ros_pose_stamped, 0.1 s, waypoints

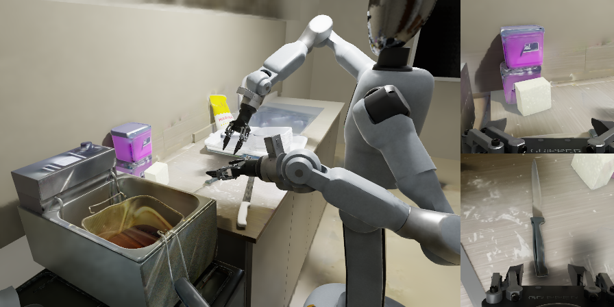R 509 89 245, 22 50 -84, 96 -28 8, 55. L 423 345 292, 93 -24 -27, -25 -97 -3, 102. Camera 10 1097 685, 41 -83 -37, -90 -44 0
right_pose: {position: {x: 0.5095, y: 0.0891, z: 0.2449}, orientation: {x: -0.759, y: -0.585, z: -0.249, w: 0.138}}
right_gripper: {position: 0.0551}
left_pose: {position: {x: 0.4227, y: 0.3450, z: 0.2924}, orientation: {x: 0.790, y: -0.110, z: 0.600, w: 0.067}}
left_gripper: {position: 0.1018}

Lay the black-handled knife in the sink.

right_pose: {position: {x: 0.5107, y: 0.0970, z: 0.2422}, orientation: {x: -0.757, y: -0.587, z: -0.250, w: 0.139}}
right_gripper: {position: 0.0541}
